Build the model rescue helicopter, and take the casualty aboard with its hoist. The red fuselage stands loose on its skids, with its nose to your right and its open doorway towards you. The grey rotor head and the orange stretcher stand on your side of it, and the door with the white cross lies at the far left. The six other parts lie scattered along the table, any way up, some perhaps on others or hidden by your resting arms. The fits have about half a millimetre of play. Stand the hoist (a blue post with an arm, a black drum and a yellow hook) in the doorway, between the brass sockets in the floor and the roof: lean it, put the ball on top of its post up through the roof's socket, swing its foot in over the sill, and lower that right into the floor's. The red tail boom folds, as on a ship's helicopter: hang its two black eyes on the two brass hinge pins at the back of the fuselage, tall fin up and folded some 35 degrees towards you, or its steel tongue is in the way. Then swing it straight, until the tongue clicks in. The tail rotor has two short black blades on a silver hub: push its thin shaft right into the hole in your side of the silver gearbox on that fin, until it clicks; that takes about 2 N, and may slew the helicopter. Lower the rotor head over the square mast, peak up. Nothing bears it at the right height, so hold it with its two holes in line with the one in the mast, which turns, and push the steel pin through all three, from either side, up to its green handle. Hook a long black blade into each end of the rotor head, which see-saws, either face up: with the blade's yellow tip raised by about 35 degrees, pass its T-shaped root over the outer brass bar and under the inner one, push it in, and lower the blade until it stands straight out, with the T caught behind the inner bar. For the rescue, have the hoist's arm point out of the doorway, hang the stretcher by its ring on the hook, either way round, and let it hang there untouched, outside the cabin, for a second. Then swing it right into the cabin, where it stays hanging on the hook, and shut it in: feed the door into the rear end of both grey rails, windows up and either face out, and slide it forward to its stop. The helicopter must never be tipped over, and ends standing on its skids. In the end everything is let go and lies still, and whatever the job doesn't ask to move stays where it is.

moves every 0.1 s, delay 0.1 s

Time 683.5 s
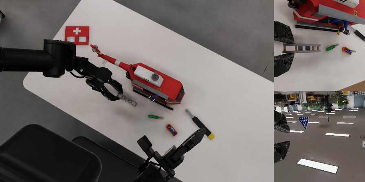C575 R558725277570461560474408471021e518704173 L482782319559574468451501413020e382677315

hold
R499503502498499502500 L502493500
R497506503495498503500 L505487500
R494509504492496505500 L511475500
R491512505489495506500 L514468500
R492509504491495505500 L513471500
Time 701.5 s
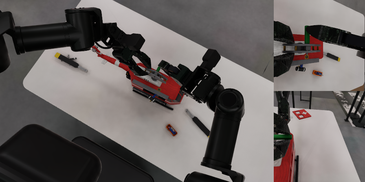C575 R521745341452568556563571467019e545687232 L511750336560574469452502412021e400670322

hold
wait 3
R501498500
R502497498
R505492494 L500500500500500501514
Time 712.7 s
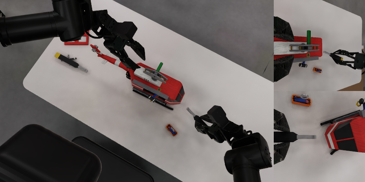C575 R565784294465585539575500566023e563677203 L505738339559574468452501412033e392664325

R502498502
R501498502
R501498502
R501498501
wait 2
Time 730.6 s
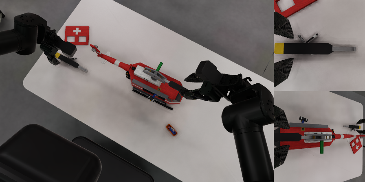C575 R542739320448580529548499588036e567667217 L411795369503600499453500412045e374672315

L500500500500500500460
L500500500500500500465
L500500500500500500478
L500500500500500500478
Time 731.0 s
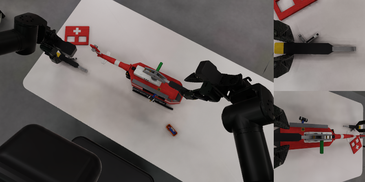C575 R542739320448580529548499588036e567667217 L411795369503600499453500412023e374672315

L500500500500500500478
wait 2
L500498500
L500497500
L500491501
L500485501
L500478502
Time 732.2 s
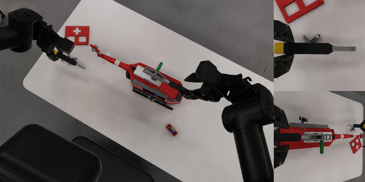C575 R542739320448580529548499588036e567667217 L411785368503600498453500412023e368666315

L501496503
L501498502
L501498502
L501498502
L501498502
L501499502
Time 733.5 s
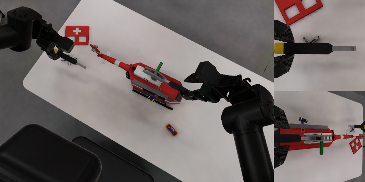C575 R541738317448580530548499588036e568666214 L413783367505600499452501412023e367665315

R483497470 L525493481500501494490
R484498470 L523493482500501495490
R480500476500500499500 L525492481499501494490
R475502481501500498500 L528491480499501493490
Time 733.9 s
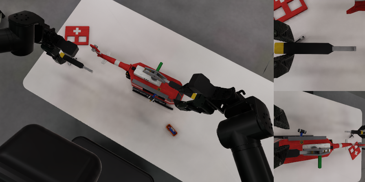C575 R534737307449581530549498587036e570664206 L423779361513599499451505413024e364664314

R474502484502500498500 L525493482500501494490
R472506492503500497505 L524493481500501495490
R467508499503500495505 L525492479499501494490
R463508502503500496500 L526492480499501494490
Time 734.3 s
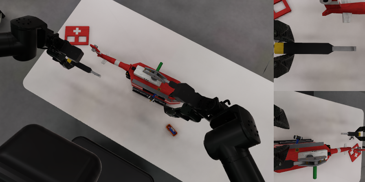C575 R524739304454582534550492586039e570665203 L434776353522598498451509414024e363663313

R460507504504499496500 L524493482500501494490
R461509504504500495500 L526492481500501494490
R460508504504499496500e487522513 L525492480500501495490
R460507504504499496500e485523514 L527492480500501494490e499507496
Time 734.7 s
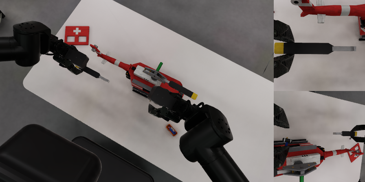C575 R511742307461584539549483585040e567671207 L444773347529596498451514414024e362664313

R459508504504500496500 L530491477499502493490e499508495
R461506503503499497500 L525493479499501494490
R470504502502499498500 L526493480499501494490
R479503503502500498500 L528492479499501494490
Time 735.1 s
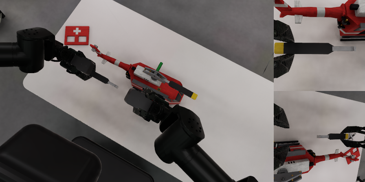C575 R499745308467584543549476584040e562678212 L455769339537593497451517415024e363666312

R484503502 L526492480500501494490
R488501500 L526492480500501494490
R495500500 L527492478499501494490
R497500500 L526492480499502494490
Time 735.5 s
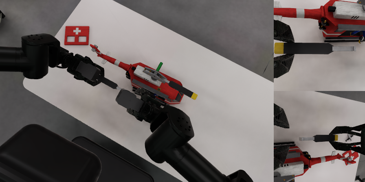C575 R496745309468584544549475584040e560680215 L466766332545589497451522415024e364668312

R498500501 L522493483499501495490
R498500501 L519494485500501495490
R498500500 L516495486500501496490
R498500500 L512496489499501497490
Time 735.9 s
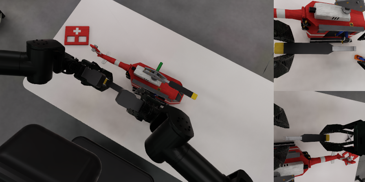C575 R495745309468584544549475584040e560680215 L474763326551586496452525416024e366670312

L511497491
L508498493500500498490
L507498493
L505498494
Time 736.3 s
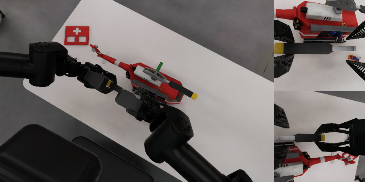C575 R495745309467584544549475584040e560680215 L477762324553585496452526416024e367671312

L507498494500500498490
L507498495e500506496
L506498493499501498490
L504499494
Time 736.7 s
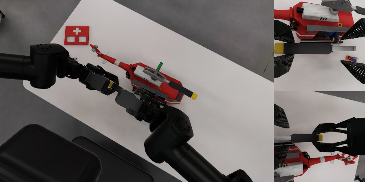C575 R495745309467584544549475584040e560680215 L479761323555584496452527416024e367672311

L501500497
hold
hold
R499503502
R497506504
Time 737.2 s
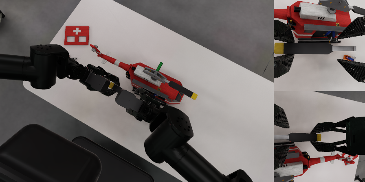C575 R495746309467584544549475584040e559680215 L480761322555583495452527416024e367673311

R496510506
R496511506
R496510505
R498507503
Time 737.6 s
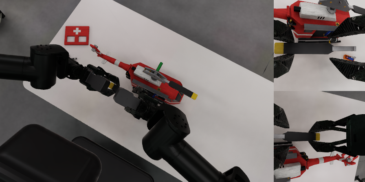C575 R493749311467584544549475584040e558682217 L480761322555583495452527416024e367673311

R498506503
R499506504
R498507503
R499506503
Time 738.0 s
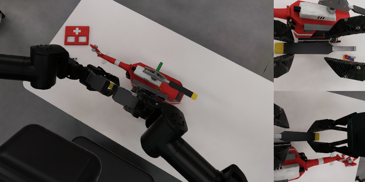C575 R492751313467584544549475584040e556683218 L480761322555583495452527416024e367673311

R499505502
R499504502
R500503501500500500460
R501501500500500500460
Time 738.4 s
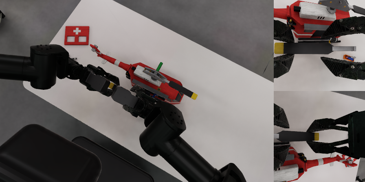C575 R491753313467583544548475584032e556683219 L480761322555583495452527416024e367673311

R502501500499500500468
R502501500499500500477
R502501500500501500477
R502500500500501500477
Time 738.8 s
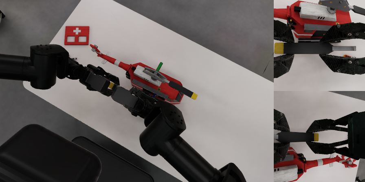C575 R491753313467583544548475584024e555683219 L480761322555583495452527416023e367673311

R502500500
R502500500
R502500500
R502500500
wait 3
L500500500500500500514
L500500500500500500512
L499499501500500500510
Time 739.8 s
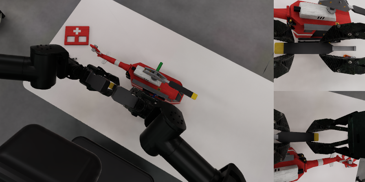C575 R492753313468584544549476583024e556683219 L480761322555583495452527416031e367673311

R496499500 L497497501
R496499500 L493491501
R497499500 L491485502
R498500500 L487479504
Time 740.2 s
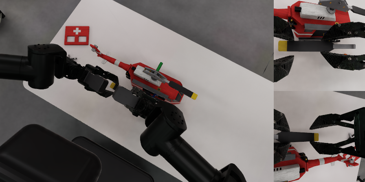C575 R492753313467584544549475584024e556683218 L478758321555583494452526416034e364670311

L484475504
L487479505
L491486504
L496493503
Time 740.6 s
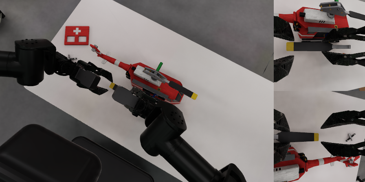C575 R492753313467584544549475584024e556683218 L472750322555583494452526416034e360665310

L499497503
hold
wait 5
R499501501501499502490 L500501500499500498500
R498502501502498504490 L501501499498501496500
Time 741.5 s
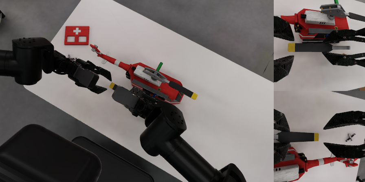C575 R490753314465583544548475584024e556684217 L473749322556582494452527417034e359664310

R501505501504498507490 L501504500495502493507
R500506501506497510490 L504504499493503489507
R504508499504499507490 L500506502496501493506
R504509499503499507490 L499506501496501493500
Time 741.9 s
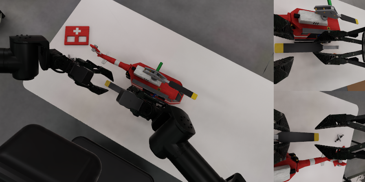C575 R490754315455575549548474584024e557684212 L474751322564575487452526416040e357665308

R499505502505497510490 L504503498494503489500
R504507500503498507490 L500505501495502493500
R504507498502499504490 L499505500497501495500
R501504500502499504490 L502501498497501494500
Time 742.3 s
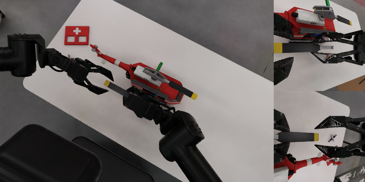C575 R488755316445566551547474584024e557685208 L475751321572566480452527416041e357666307

R503504499 L500502499498500497500
R503502499
hold
hold
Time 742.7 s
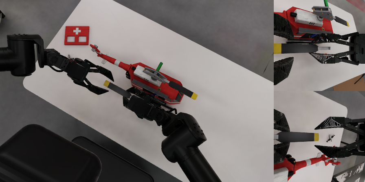C575 R489756316444564552547474584024e557685207 L475752321574564479453527416041e357667307

hold
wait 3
L503502499
L506504498499501499500
L509508497
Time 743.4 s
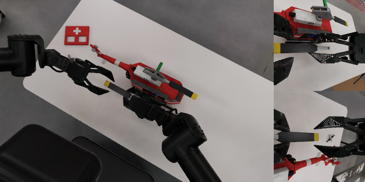C575 R489756316444564552547474584024e557685207 L477752321574563478453527416041e358668307

L508510497
L508509497499500500500
L504507499
L503506498
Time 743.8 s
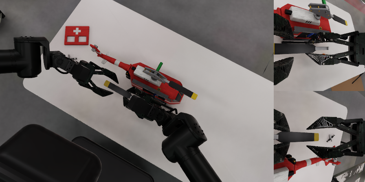C575 R489756316444564552547474584024e557685207 L480755320575563478453526416041e361671308

L504505498
L505506498
L504506499
L503505499
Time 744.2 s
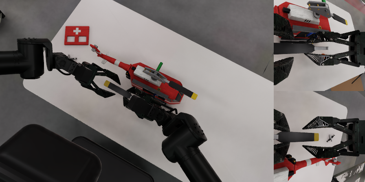C575 R489756316444564552547474584024e557685207 L482756319575562477453526416041e362673308

L502504500
L500503500500500500460
L499503501500500500460
L499502500500500500469
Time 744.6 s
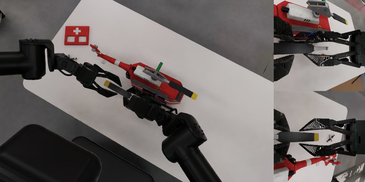C575 R489756316444565552547474584024e557685207 L482757319575562477453526416024e363673308

L499502501500500500477
L499502501500500500477
L499502501500500500477
L499502501
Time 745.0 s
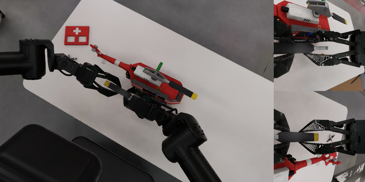C575 R489756316444565552547474584024e557685207 L483757319575562477453526416024e363674308

L499501501
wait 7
R500500500500500501514
R500500500500500501512
R501498499500500500511
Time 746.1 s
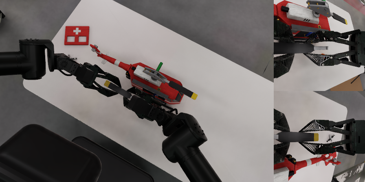C575 R488756316443564552547474584031e557685207 L481758320575563478453526416024e363674308

R504499499 L503497496
R509494495 L504497496
R513490491 L503497497
R518486488 L502498498
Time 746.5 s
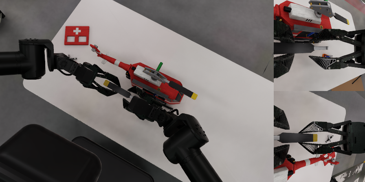C575 R490753314443564552547474584034e559683205 L482757319575562477453526416024e363674308

R520484485
R518488488
R514492491
R507497495
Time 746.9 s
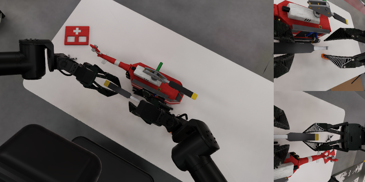C575 R496747309443564552547474584034e562679200 L482757319575562477453526416024e363674308

R504500498
R502501499
R502501500
R502501500
R502501500
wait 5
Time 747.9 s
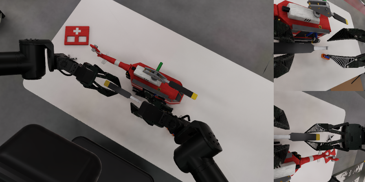C575 R497747309443564552547474584034e563678199 L482757319575562477453526416024e363673308

L500496502501500503490
L500492504501499505490
L501480507503499509490
L501474511504499514490
L505465514505499515490
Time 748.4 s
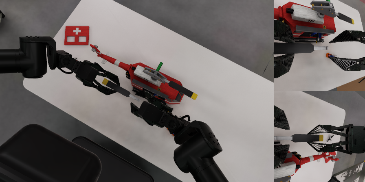C575 R497747309443564552547474584034e563678199 L481753322565573480451521415024e364670311

L505464515506499515490
L506464514506499514490
L505464514506499515490
L505465514506499515490
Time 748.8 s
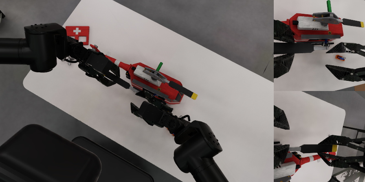C575 R496747309443564552547474584034e563678199 L480741327545588487449514415024e373665318

L506465515506499515490
L504466515506498516490
L504466516506498516490
L503467517506498516490
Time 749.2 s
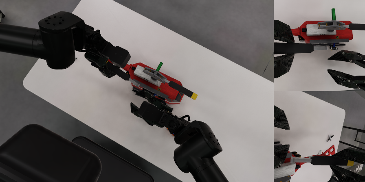C575 R497747309443564552547474584034e563678199 L481729332523597494449507414024e390657326

L502468518506498516490
L502469518506498516490
L502470520506498516490
L506483525506499512490
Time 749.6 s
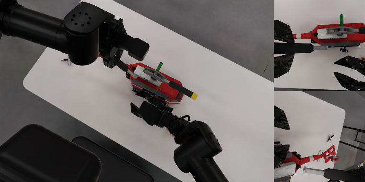C575 R497747309443564552548474584034e563678199 L481718337500600500450500413024e407644330

L510496529505499508490
L510509523502499504490
L511512518
L509513513
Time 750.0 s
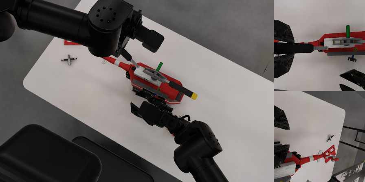C575 R497747309443564552548474584034e563678199 L486719347494600504450500413024e417638329

L505509508
L504508503
L506508500
L506508498
